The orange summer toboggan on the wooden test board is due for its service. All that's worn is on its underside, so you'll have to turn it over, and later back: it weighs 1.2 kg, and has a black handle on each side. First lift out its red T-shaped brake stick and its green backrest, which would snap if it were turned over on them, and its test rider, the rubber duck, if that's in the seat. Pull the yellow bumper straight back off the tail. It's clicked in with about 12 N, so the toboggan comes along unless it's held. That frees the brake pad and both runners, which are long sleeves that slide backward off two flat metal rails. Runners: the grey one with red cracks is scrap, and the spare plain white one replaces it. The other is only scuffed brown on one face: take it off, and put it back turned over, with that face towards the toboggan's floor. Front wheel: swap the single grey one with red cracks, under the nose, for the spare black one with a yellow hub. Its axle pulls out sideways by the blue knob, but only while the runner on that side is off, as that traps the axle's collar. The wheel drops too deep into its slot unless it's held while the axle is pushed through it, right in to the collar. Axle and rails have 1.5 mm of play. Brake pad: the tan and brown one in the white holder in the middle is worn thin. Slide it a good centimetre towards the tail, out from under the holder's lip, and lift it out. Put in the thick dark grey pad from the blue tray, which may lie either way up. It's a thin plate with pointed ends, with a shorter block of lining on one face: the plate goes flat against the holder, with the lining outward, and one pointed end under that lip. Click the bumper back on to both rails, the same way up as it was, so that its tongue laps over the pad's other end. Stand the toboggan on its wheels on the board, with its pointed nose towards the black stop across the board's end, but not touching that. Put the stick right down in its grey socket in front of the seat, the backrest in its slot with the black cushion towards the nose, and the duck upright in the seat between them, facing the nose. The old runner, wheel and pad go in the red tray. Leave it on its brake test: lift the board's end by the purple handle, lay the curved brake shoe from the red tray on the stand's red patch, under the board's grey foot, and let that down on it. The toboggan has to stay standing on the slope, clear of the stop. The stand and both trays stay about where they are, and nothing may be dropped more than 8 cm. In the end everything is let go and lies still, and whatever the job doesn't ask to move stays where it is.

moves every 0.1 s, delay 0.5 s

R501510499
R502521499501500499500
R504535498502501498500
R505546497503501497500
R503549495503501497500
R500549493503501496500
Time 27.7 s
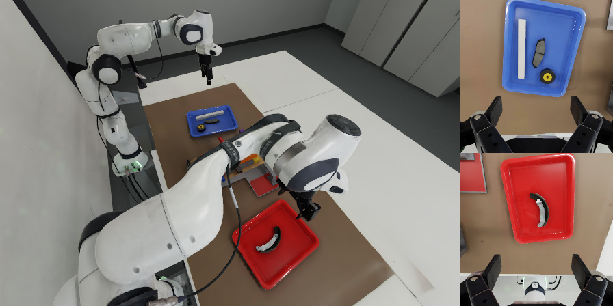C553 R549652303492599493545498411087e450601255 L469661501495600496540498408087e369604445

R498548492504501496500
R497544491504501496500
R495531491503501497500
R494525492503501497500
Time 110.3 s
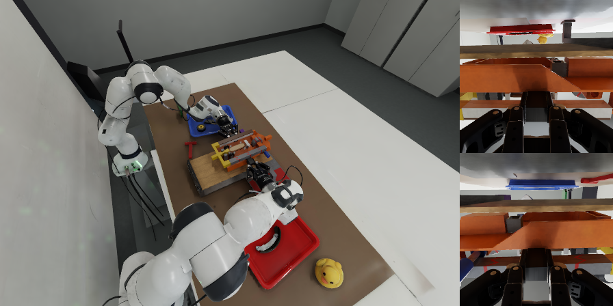C553 R529704388457501590410499457025e488626269 L511704425542500409591498542025e405624444

R500509501 L502507501
R499509500 L502508501
R499508500 L502508501
R499507500 L501508501
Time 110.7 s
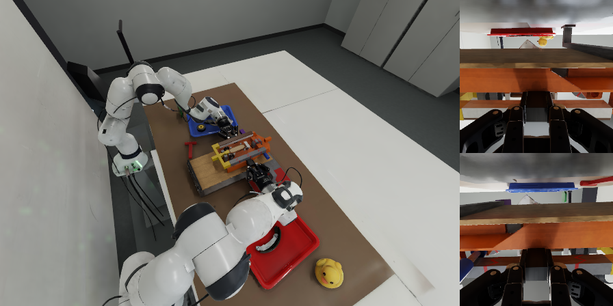C553 R529707388457501590410497457025e490627269 L511707425542500409591499542025e406625444

R499507500 L501508501
R499507500 L501508501
R499506500 L501508501
R498506500 L501508501
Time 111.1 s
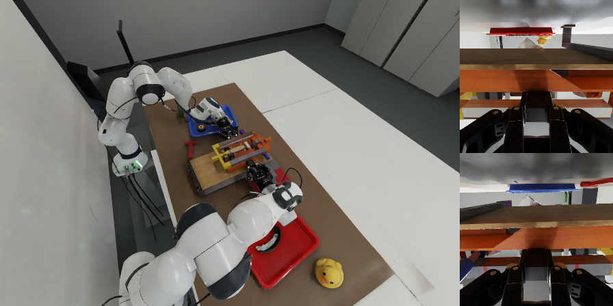C553 R529708388457500590410497457025e490628270 L511707425542499409591499542025e406626445

R498506500 L501508501
R498506500 L501508501
R498506500 L501508501
R498506500 L501508501
R499506500 L501508501
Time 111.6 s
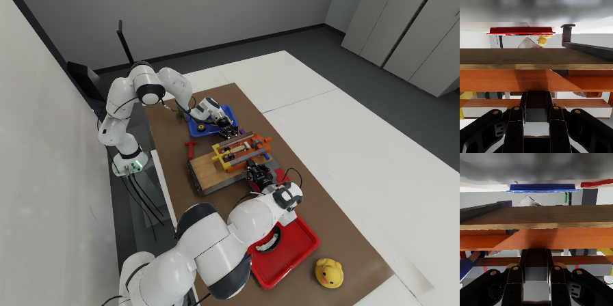C553 R529708388457500590410498457025e490628270 L511707425542499409591500542025e406626445

R498506500 L501508501
R498506500 L501508501
R498506500 L501503500501500500490
R498506500 L500498499500500500490
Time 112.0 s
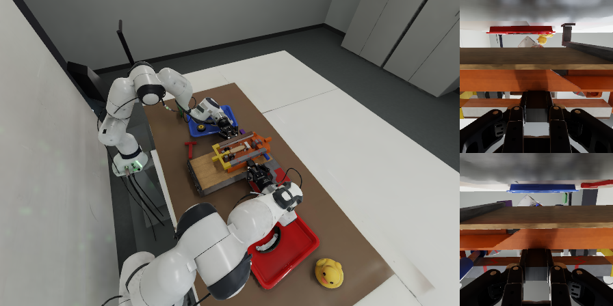C553 R529708388457500590410499457025e490628270 L511707425542498409591500542025e406626445

R498506500 L500499500500500500525
R499506500 L500499500500500500525
R498506500 L500499500500500500525
R498506501 L499498498500500500516
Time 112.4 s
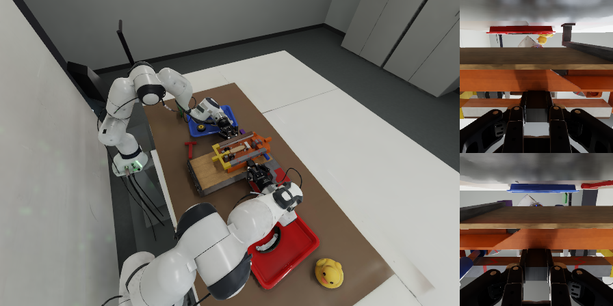C553 R529708388457500590410500457025e490628270 L511707425542498409591500542025e406626445

R498506500 L499497493
R498506500 L498495490
R498506500 L498495489
R498506501 L498495490
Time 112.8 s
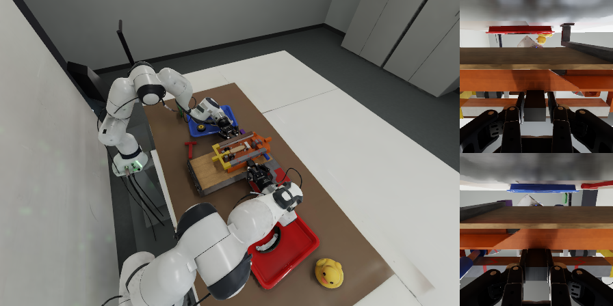C553 R529708388457500590410500457025e490628270 L511707426543498410590500543040e407626445

R498506501 L498495490
R498506500 L498495490
R499506500 L498495490
R498506501 L498495490
R498506501 L493496501
R498506501 L488496513
R499506500 L483495524
R499506500 L478493533
R498506501 L477488528508504499500
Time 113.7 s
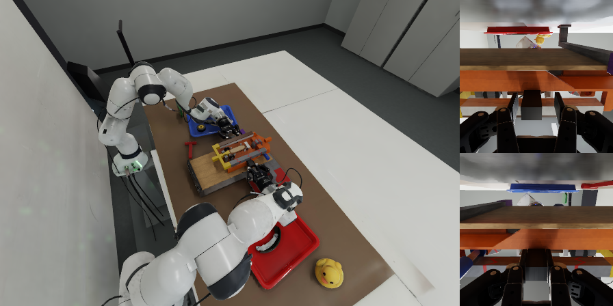C553 R529708388457500590410500457025e490628270 L512708427543498410590500543050e407627446

R498506501 L479483520515507497500
R499506501 L484475508521509496500
R499506500 L488468500524510495500
R498506501 L489470493526510495500
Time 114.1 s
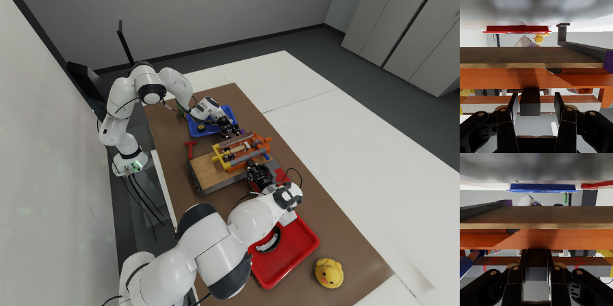C553 R529708388457500590410500457025e490628270 L511707430544497410590500544050e406626446

R498506501 L487474488527511495500
R499506501 L484481484526512495500
R499506500 L482487481526512495500
R498506501 L480492479525513495500
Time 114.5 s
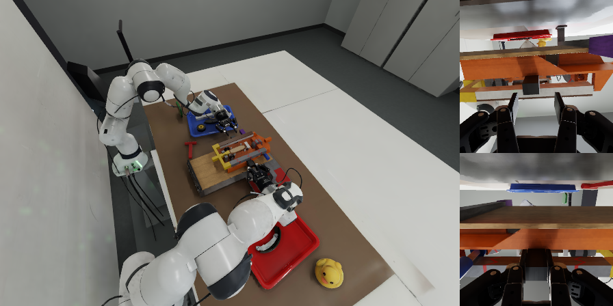C553 R529708388457500590410501457025e490628270 L508702437539508408592490538050e402623447

R498506501 L479494477525513495500
R498506501 L477495477524514495500
R499506500 L477495477524514494500
R499506500 L476494477523515495500
